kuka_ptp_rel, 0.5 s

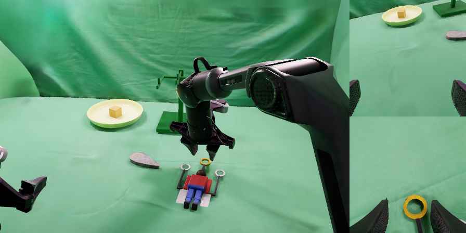R joints 36 121 -92 -21 52 67, 410 -67 47, 34 -9 -94, -33 -95 -2, 43. L joints -10 -1 1 11 21 -4, 171 281 119, 94 -10 -32, -15 -98 -16, 100. Camera -273 -99 511, 87 14 -47, 16 -99 0

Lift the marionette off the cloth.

R: PTP_REL {A1 -0.72, A2 2.14, A3 -0.97, A4 1.98, A5 0.43, A6 -1.69}
R: GRIP(41.8)
